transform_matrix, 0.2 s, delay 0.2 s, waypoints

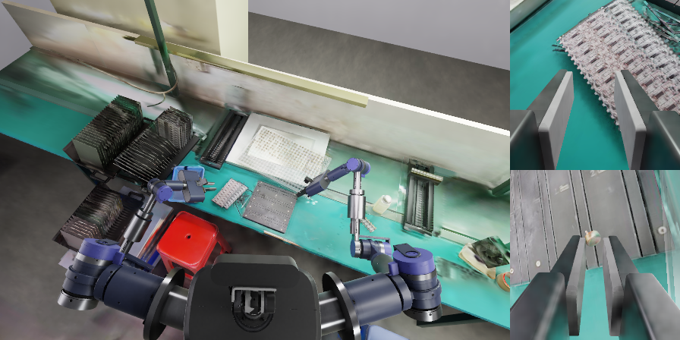R 507 -222 99, -6 61 -79, 76 -48 -43, 10. L 534 213 99, 37 -66 -65, -91 -38 -14, 24. Camera -119 6 1272, 54 0 -84, 3 -100 2
right matrix: 0.644 0.762 -0.060 0.507 0.626 -0.481 0.614 -0.222 0.439 -0.433 -0.787 0.099; gripper: 0.010
left matrix: 0.159 -0.915 0.372 0.534 -0.649 -0.381 -0.658 0.213 0.743 -0.136 -0.655 0.099; gripper: 0.024

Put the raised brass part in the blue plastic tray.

right matrix: 0.816 0.571 -0.088 0.494 0.262 -0.230 0.937 -0.112 0.515 -0.788 -0.337 0.129; gripper: 0.003
left matrix: -0.317 -0.924 0.214 0.507 -0.328 -0.105 -0.939 0.092 0.890 -0.368 -0.270 0.109
